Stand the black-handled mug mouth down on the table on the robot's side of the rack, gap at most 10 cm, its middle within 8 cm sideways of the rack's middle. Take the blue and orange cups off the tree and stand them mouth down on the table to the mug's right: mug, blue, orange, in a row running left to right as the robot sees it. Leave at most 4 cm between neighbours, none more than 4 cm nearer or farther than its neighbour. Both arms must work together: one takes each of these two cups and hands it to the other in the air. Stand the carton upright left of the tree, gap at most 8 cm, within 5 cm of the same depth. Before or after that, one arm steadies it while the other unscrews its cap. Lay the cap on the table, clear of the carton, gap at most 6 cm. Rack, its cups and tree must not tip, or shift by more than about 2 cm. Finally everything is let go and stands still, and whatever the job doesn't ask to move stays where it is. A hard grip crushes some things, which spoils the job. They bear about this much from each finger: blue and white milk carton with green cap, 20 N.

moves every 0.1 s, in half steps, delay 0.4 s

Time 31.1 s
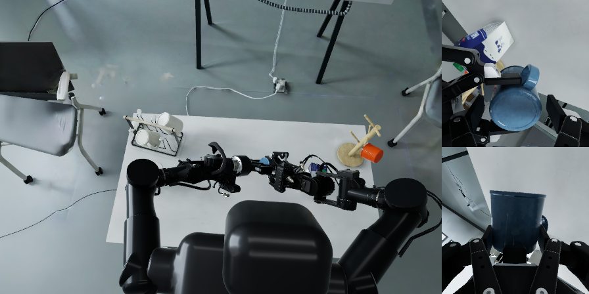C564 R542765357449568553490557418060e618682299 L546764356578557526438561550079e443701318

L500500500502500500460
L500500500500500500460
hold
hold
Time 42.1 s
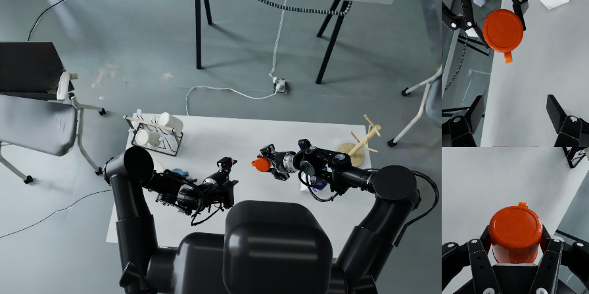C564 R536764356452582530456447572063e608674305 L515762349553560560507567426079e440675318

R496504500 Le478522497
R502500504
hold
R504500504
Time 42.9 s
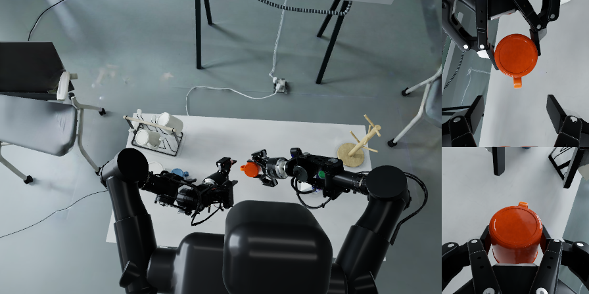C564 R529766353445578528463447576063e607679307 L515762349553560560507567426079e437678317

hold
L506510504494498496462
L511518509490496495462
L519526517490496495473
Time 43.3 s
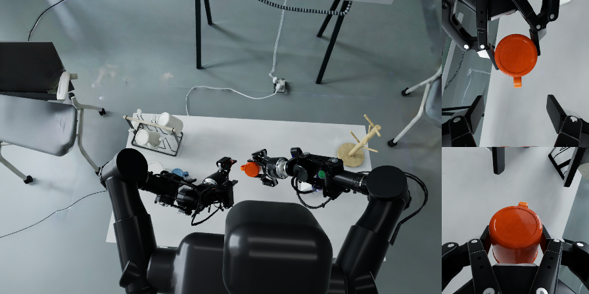C564 R529766354445578529464447576063e607679306 L515762349553560560507567426079e436679317

L525532523492498496492e508538506
L527532523e510542505
L523532521
L519524515
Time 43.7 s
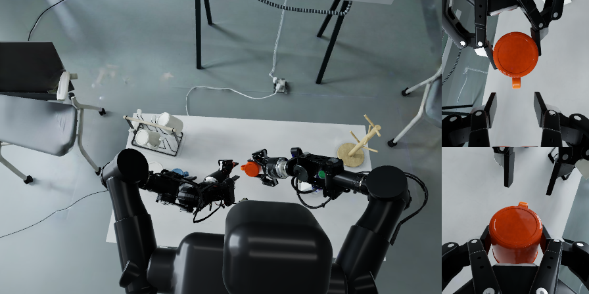C564 R529766354445578529464447576063e607679306 L516765351553562558510563423043e437681318

L517516511
L510506503
L506502498e496510498
Le494508498
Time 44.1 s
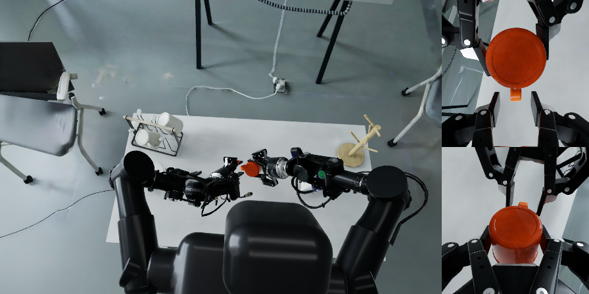C564 R529766354445578529464447576063e607679306 L521770356553563557511562422043e440687319

hold
hold
hold
L500500500500500500460
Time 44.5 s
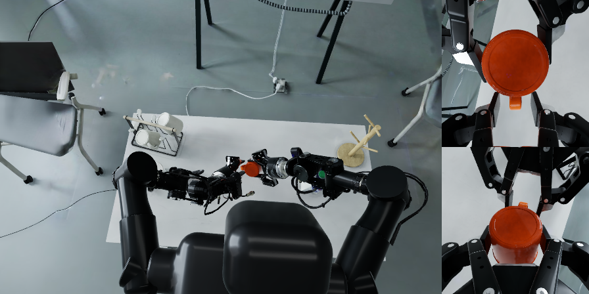C564 R529766354445578529464447576063e607679306 L522771357554562557511562422043e441689319

L500500500500500500460
L500500500500500500470
L500500500500500500488
L500500500500500500488
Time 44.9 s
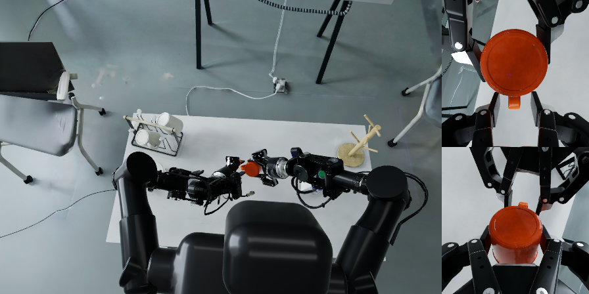C564 R529766354445578529464447576063e607679306 L522771357554562557511562422037e440689319

L500500500500502500488
hold
hold
hold
hold
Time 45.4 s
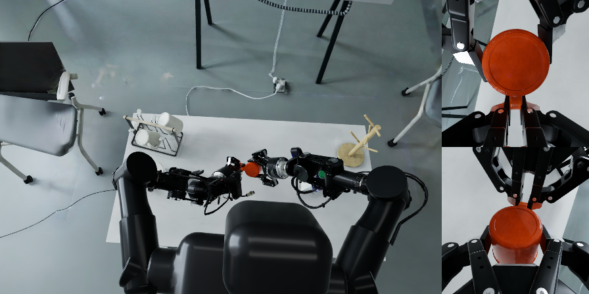C564 R529766353445579528464447576063e607679306 L522771357554562557511562422013e440689319

R500500500500500500517
R500500500500500500518
R500500500500500500515
hold
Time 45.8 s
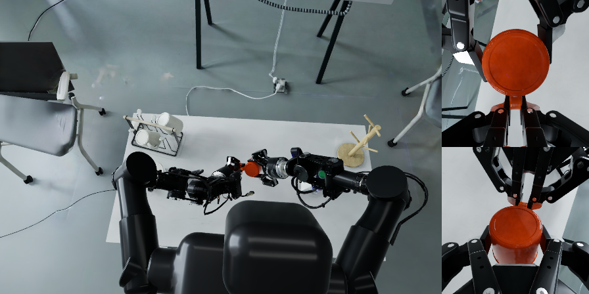C564 R529766354445578528464447576063e607679306 L522771357554562557511562422013e440689319

hold
hold
hold
R510486493 L494502498496494500490
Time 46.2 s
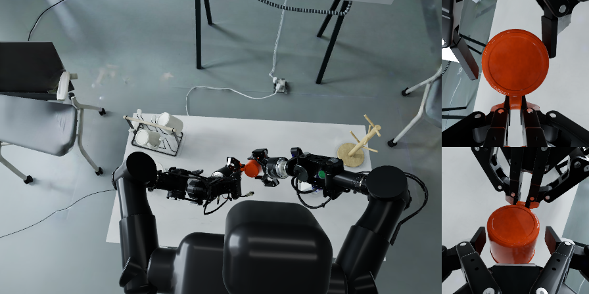C564 R529766354445578529464447576079e608679306 L522772356554563556510561422013e440689319

R519474489 L488506497492490500490
R527458485500502502500 L476512491484484501490
R533452482500506506500 L467516490478476501490
R537456484503520518500 L459518488474470499490
R537464486505534526500 L453520484470464498490e469522490
R537480482503534526500 L447522483470462498490e467524488
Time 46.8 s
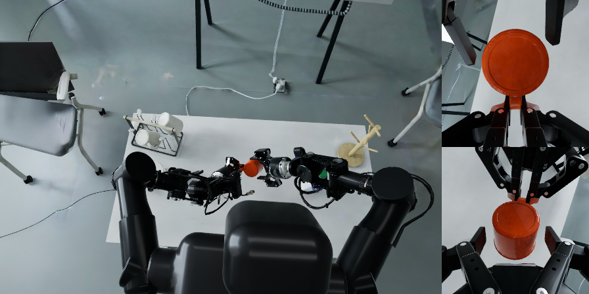C564 R532763352445578529464447577079e611677304 L520772356551565556514558420013e439689318

R533488482503528524500 L447524481470460498490
R533494484501528522500 L447522481470460500490
R535496484501528522500 L447520483472460497490
R539498482501530522500 L445518483474458497490
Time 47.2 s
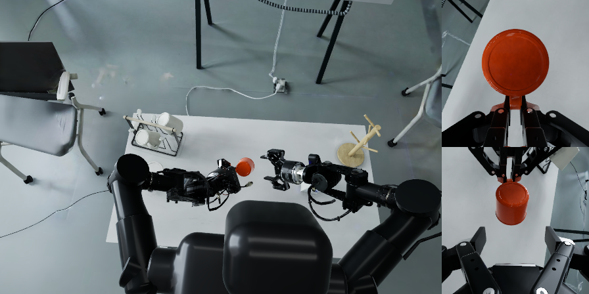C564 R540753350440568542488440579079e622675294 L511776353538576552537539416013e435691317

R545500480501532524500 L441518481474458499490
R551504475502536530500 L443516481476458497490
R559508473504538532500 L441512483478456497490
R566516466502542534500 L441508489480458501490
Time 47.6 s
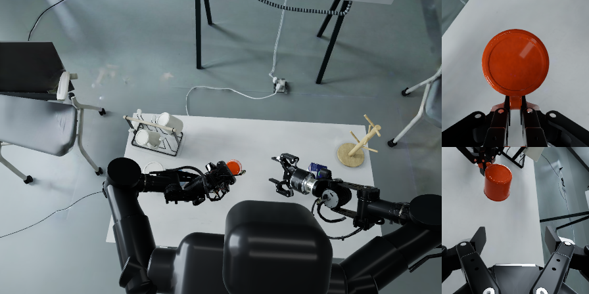C564 R546752348440558555511438577079e628678286 L501780350526585546559524423013e431693315

R572518464502546536500e519548451 L443510489482458499490
R576526458502548540500e523578413 L449512491484460499490
R582528456504552542500 L451514489484460501490e504476500
R594532457504558544500e497612332 L464514494488464501490e510482503
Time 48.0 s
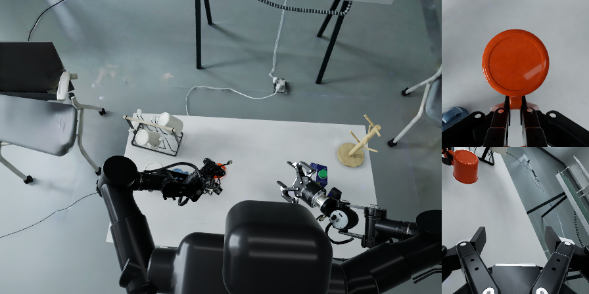C564 R557751345446542573544441567079e633683276 L489783345514592535581509442013e429688315

R608536454505566550500e470616309 L474516495490470501490
R618544456505572550500e448612312 L482518495490474499490
R624548457505574550500e429600328 L486520495492476500490
R602546469502566542500e423582372 L492518496494480500490e529488511
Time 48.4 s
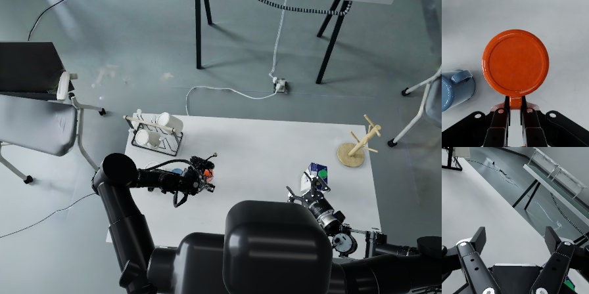C564 R569754338460527588576456548079e635699258 L478787342505597526596503471013e429683315

R561536487502548532500 L496516498494484500490e531486510
R526518507503532526500 L498508504498490500490
R517516511503526522500 L500508502498492500490
R509510512503518514500e449540477 L500506498e524486507
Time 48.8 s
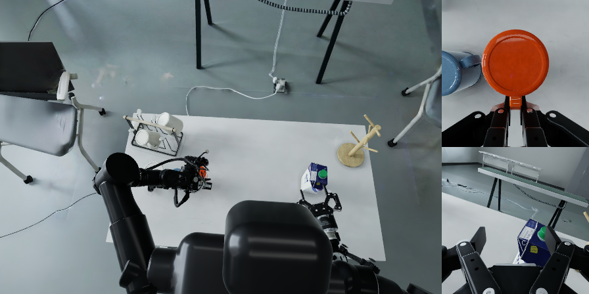C564 R588761332494516599598482508079e627716235 L475791341501598520599501489013e431683316

R507508510503512510500e453532476 Le530478506
R504504504500508506500 L500498504
L502498502
hold
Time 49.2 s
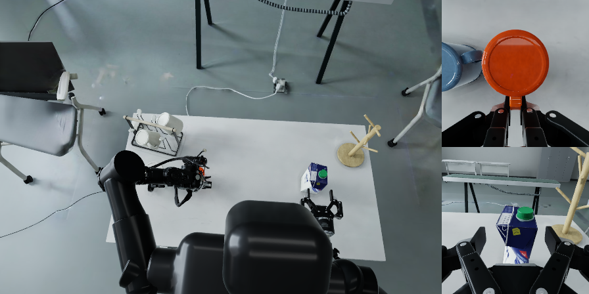C564 R592764334510514599599497490079e617725227 L475793341500598518600501495013e435681317

hold
hold
R503506514500502500508 L502506500
R505512528500502500508 L502512500498500498490
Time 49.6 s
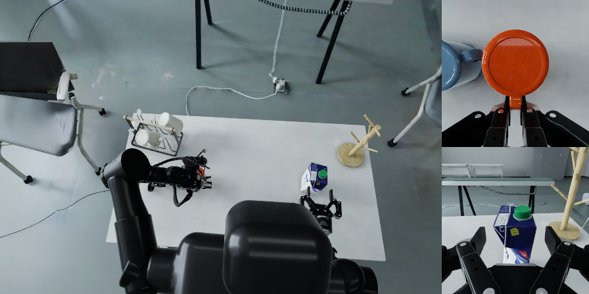C564 R592765335513514598599499487079e612729225 L475792341500598518600501495013e438679318

R506516542500502500506 L500520498
R507518550e461536514 L498524498e530498506
R507516550e454536510 L498526496e538496508
R512516543 L498520504
R506512534 L500516502
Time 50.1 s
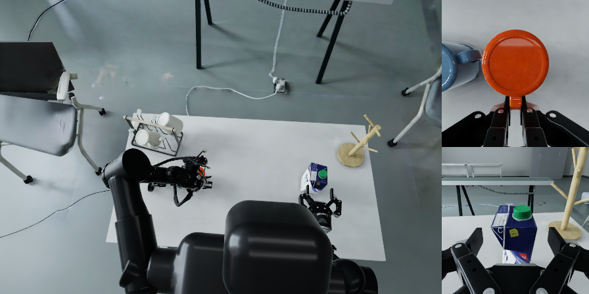C564 R593766338514514598599500486086e611731227 L475793342501598518600500495013e438680318

R503508526e477518511 L500514498
R501506514e478512501 L500508498e516496503
R502502504 Le514494501
hold
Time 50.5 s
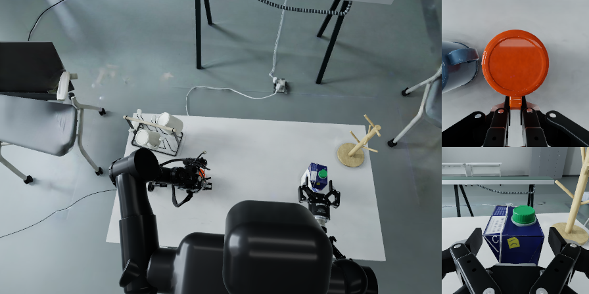C564 R594770347515514598599500485086e605737231 L475798341501598518600500495013e443681319

hold
hold
R500500500500500500495 L500500502500500500538
R500500500500500500495 L500500500498500500538
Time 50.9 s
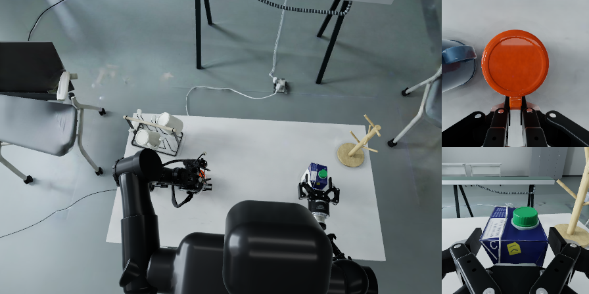C564 R595770350515514598599500485086e602738232 L475799341501598517600500495013e445681319

R500500500500500500491 L500500498498500500531
R500500500500500500491 L500500500500500500511
R500500500500500500491
R500500500500500500491
R500500500500500500491
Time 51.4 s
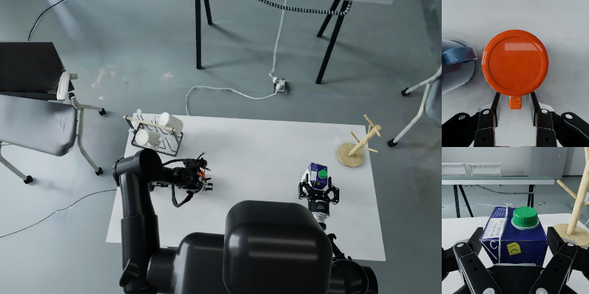C564 R595770350515514598599500485081e602738232 L475799341501599517600500495048e445681319

R500500500500500500491
R500500500500500500491
R500500500500500500491
R500500500500500500491
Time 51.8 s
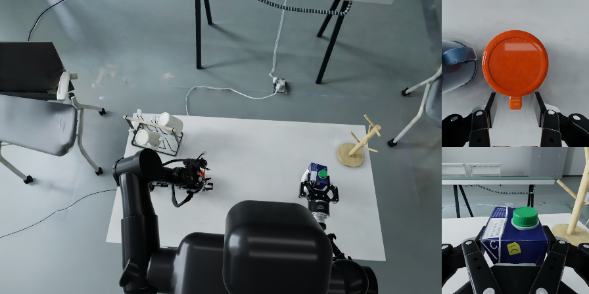C564 R595770350515514598599500485068e602738232 L475799341501599517600500495049e445681319

R500502500500500500495
R500502500500500500495
R490488497500500500495 L500486498
R482474495500500500506 L500474496
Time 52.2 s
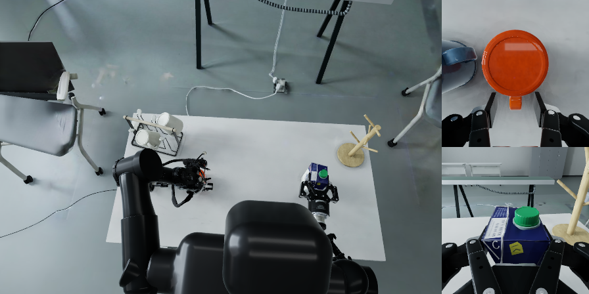C564 R595770350515514598599500485065e602738232 L475799341501599517600500495049e445681319

R442466495500492502500 L500458498
R408466497500482502500e469508486 L500448496
R381474484502460502500e495494480 L502444502502512496500e497440486
R378482470502446502500 L502444504502524492500e491440482
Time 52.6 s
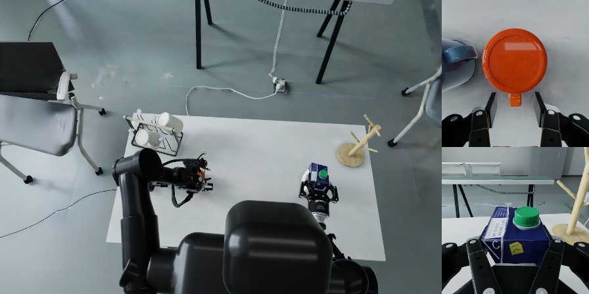C564 R594769349515514598599499485065e602738231 L475798341501599517600500494049e445679319

R380486456500438498500 L499434520501540490500
R381480450500438500500 L504426532501550488500
R383478446500440500500 L500414542502552492500
R383476448502442500500 L498406540500552496500
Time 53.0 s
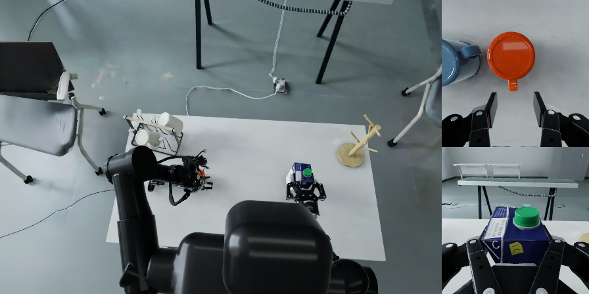C564 R571763346489514598599500511065e602737229 L476787340505599516599498485049e442669316

R381480450502446500500 L497414512498550508500
R381484450502448500500 L495426482497548516500
R377490452502450500500 L515448449497550518500
R378494456502454500500 L528466432497550518500
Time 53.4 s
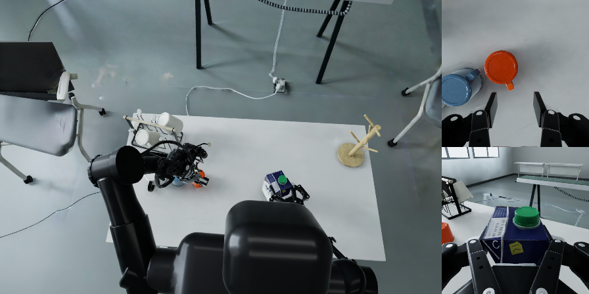C564 R546760335449514585586500552065e611733231 L476771345516598510585491448049e439659311

R384506464500460500500 L541476436497548514500
R390514470500464500500 L548476455499544510500
R411526481500470500500 L551476473498538506500
R427536486502474500500 L549478483498534504500e556480489
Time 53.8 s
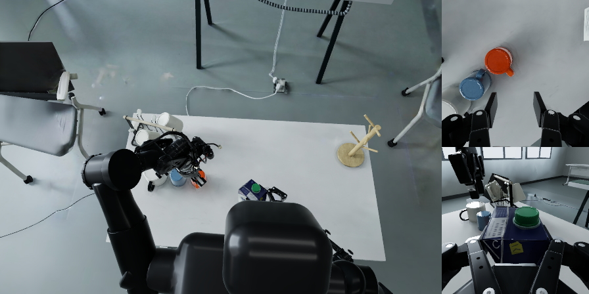C564 R522758325423514562562500578065e612735240 L478760336505600503562499422049e442651307

R460540494502484500500 L542480494500526502500e553480487
R480540497500490500500 L534482500502522502500
R494532498 L526486501502516502500
R496522500 L520490501500512500500
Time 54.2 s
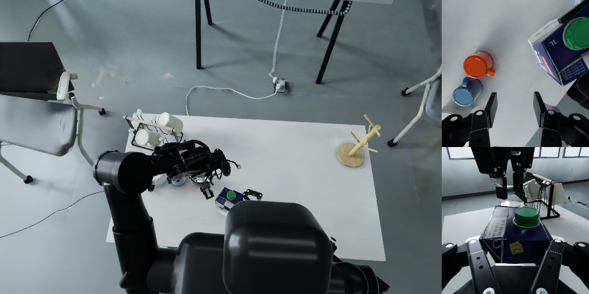C564 R503763321411515543543500590065e606740250 L487756329501600500538500407049e450647306

R498510500 L510494501e520492491
L504498502e516492491
hold
hold
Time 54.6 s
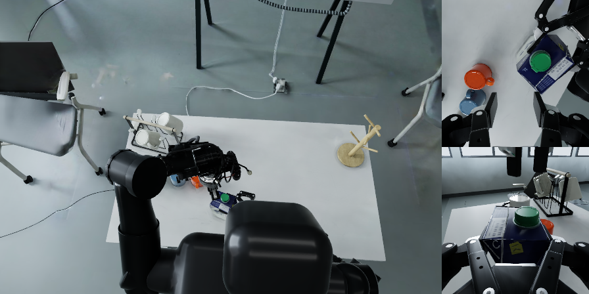C564 R501770320409515539540500592065e603742254 L492753329500600501526501403049e456645304

hold
hold
hold
hold
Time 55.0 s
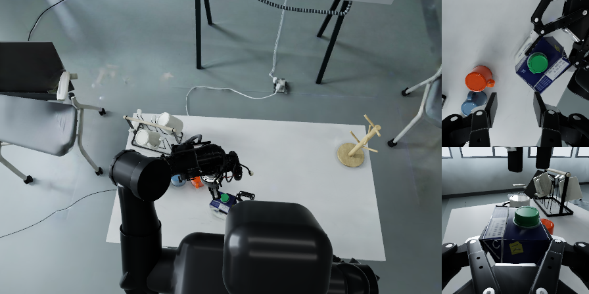C564 R501770320409514539539500592065e603742254 L493752329500600501525501403049e459644304

L517504489
L537508478
L547516472
L548522469
L531538478
L513550489
L500546494
L498534496
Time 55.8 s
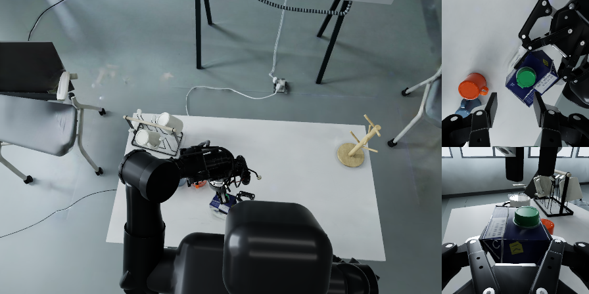C564 R501770320409514539539500592065e603742254 L502755324500600501526501403049e464645304

L498518498e491520517
L500506498e489512513
hold
hold
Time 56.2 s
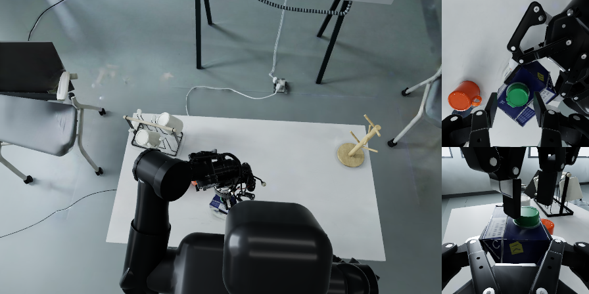C564 R501770320409514539539500592065e603742254 L503763323500600501525501403049e468649306

hold
hold
L498500500500500500495
L498500500500500500495
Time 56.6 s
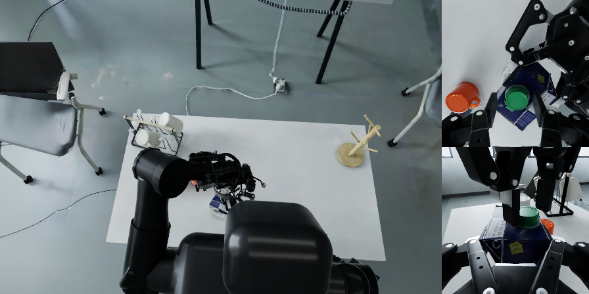C564 R501770320409514539539500592065e603742254 L503764323500600501525501403049e467651308

L500502500500500502490
L500502500500500502490
L500500500500500500490
L500500500500500500490
L500500500500500500490
L500500502502500500492
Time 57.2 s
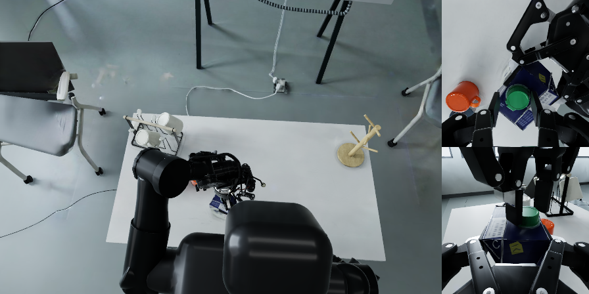C564 R501770320409514539539500592065e603742254 L503764323499600501525501403039e467651308

L498500504502500500495
L498500504500500500495
L498500504500500500495
L498500504502478500505
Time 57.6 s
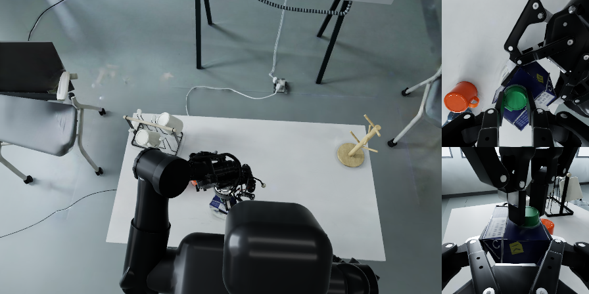C564 R501770320409514539539500592065e603742254 L503764322500600500525500403030e467651308

L498500504502458500500
L498500502502432502500
L498498504502410502500e508494494
L498498504502398502500e504496496
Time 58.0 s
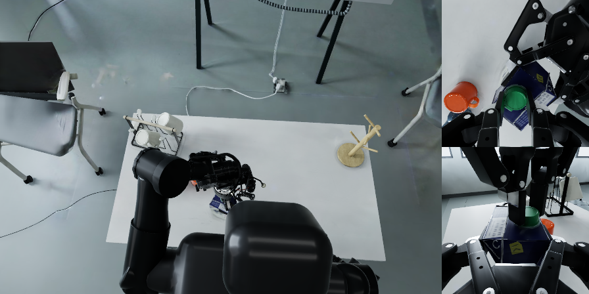C564 R501770320409514539539500592065e603742254 L503764322500600500528500404030e468651308

L498498504502390500500
L498496504502388500500
L498496504502388502500
L498496504502392502500
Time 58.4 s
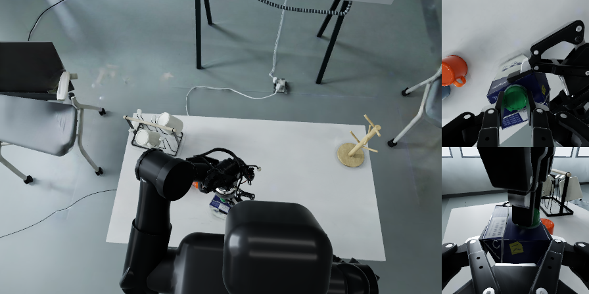C564 R501770320409514539539500592065e603742254 L504764322500600500579500439030e470649306

L498496504504394502500e492500504
L498496504504396500500e483504511
L498498504502398500500
L498500504500408500500
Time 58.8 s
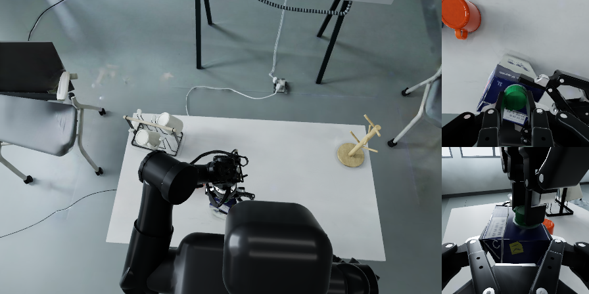C564 R501770320409514539539500592065e603742254 L504764322499600499598501517030e471648305

L500498504500418500500
L500498504502434500500e479512515
L498500504502448500500e483510513
L498500504502460498500
